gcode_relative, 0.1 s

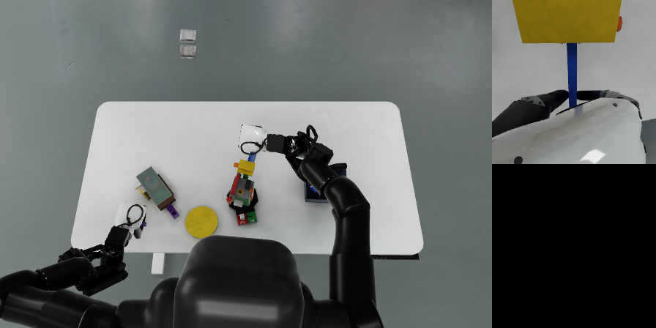R 548 -58 131, 20 -5 -98, 31 95 1, 7, tips -20 121 199, -21 156 219, -32 110 174, -53 115 167, -72 125 156. L 310 315 59, -4 -15 -99, 100 -9 -2, 13, tips 30 117 189, 33 168 199, 39 126 149, 60 131 142, 82 135 135. Camera 15 -40 1221, 40 1 -92, -2 -100 -2

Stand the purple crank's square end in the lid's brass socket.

T1 G91 G1 X0.0 Y-0.7 Z0.0 A0.0 B0.0 C0.0 S0.0
T2 G91 G1 X2.7 Y-3.5 Z4.6 A-1.0 B0.1 C-0.1 S0.0
